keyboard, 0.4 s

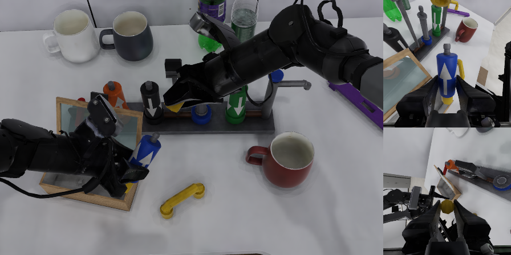R -31 520 360, -77 64 -2, 59 72 35, 27. L -108 612 284, 65 73 21, 50 -20 -84, 36. Camera 719, -1 86 51, 100 2 0

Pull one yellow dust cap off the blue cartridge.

R> x15 L> x14
